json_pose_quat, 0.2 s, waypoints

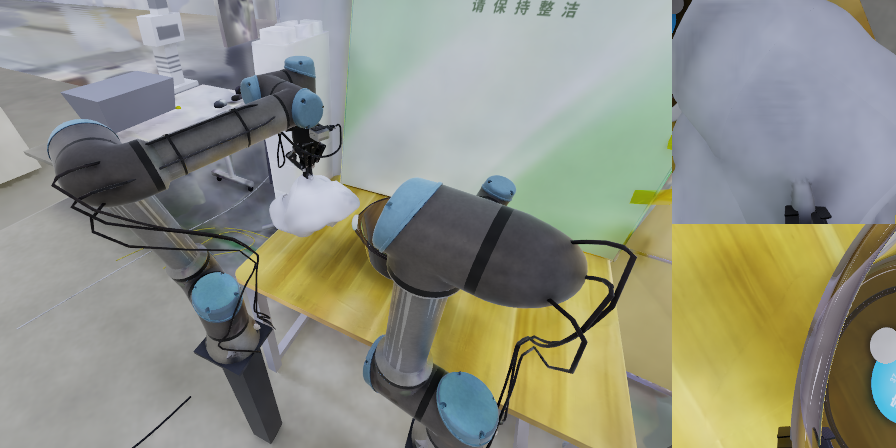R 470 -210 143, 11 18 -98, 50 84 21, 15. L 411 263 366, 0 0 -100, -90 43 0, 9. Camera -330 -189 886, 69 33 -64, 43 -90 -1
{"right": {"position": [0.470, -0.210, 0.143], "rotation": [0.027, 0.265, 0.959, 0.101], "gripper": 0.015}, "left": {"position": [0.411, 0.263, 0.366], "rotation": [0.000, -0.533, 0.846, 0.002], "gripper": 0.009}}

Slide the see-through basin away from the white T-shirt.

{"right": {"position": [0.470, -0.235, 0.145], "rotation": [0.028, 0.272, 0.957, 0.101], "gripper": 0.000}, "left": {"position": [0.403, 0.261, 0.347], "rotation": [0.000, -0.541, 0.841, 0.002], "gripper": 0.000}}
